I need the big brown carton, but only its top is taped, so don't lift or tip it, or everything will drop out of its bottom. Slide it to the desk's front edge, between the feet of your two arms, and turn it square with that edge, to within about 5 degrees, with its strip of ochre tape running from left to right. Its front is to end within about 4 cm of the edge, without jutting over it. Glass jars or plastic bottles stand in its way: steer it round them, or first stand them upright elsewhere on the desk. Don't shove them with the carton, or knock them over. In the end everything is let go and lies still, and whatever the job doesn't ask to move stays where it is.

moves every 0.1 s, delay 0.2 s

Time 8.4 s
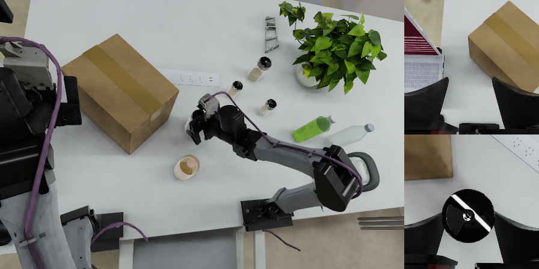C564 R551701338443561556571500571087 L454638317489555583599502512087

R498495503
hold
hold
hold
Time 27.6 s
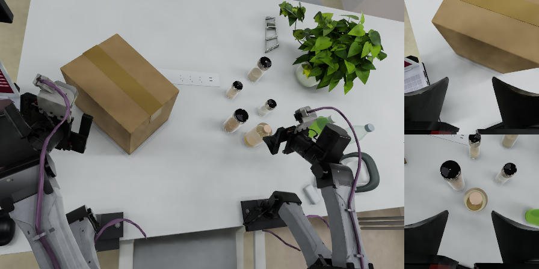C564 R613672324466557575592503540086 L462658313520555581596507472087

R469489522501495504500 L509511499503512501500
R468489523501495504500 L508512499503512501500
R466489524501495505500 L508513499502512500500
R467487523502495504500 L507511499502511500500
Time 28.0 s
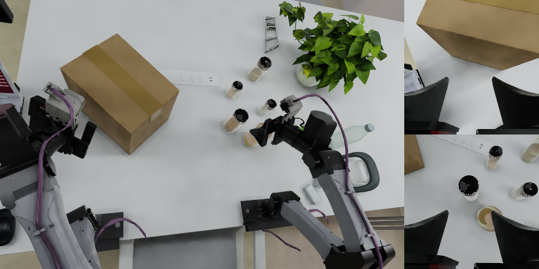C564 R601672331454556569586508550086 L464662312529554579591510460087

R466488523501494505500 L508511498502511500500
R464489524501493505500 L509513498502511499500
R465490523501493505500 L509512497502510499500
R462492521500491505500 L509512498502511499500
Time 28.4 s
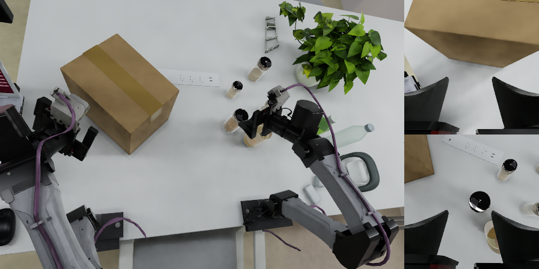C564 R590672337447555565581512557086 L465665312535554577587512452087

R460491522500490506500 L508511498502511499500
R460491522501490506500 L508512498502510499500
R459493521500490506500 L508512498502510499500
R457494521500489506500 L509511498502511499500
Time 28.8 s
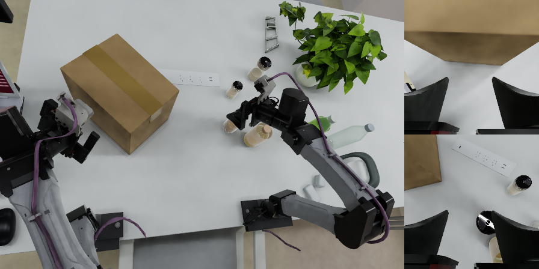C564 R579673344439553559576516563086 L467669312542553573582513444087

R459493520500490506500 L509511498502511499500
R459495520499489506500 L509511498502511499500
R457495521499489506500 L509511498503511499500
R458495520500489506500 L509510498503511499500
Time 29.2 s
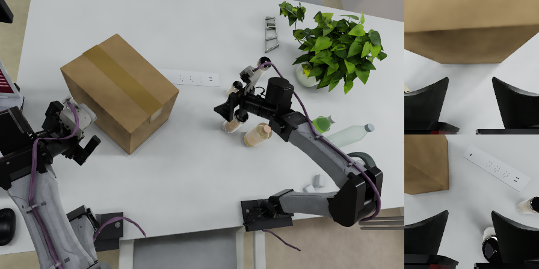C564 R568675350431551552568521570086 L469672311548554570576514437087

R457497518499488506500 L510510498502511499500
R456497519499488506500 L510510499503511498500
R458497519499488506500 L510510499503511498500
R457499518498488506500 L511510498503511498500
